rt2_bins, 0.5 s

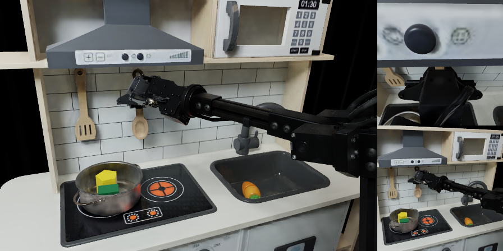R 472 112 169, 92 -12 -38, -12 -99 1, 17. Camera -91 295 356, 82 -44 -37, -46 -89 4

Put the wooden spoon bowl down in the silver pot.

0 96 198 110 112 161 254 255
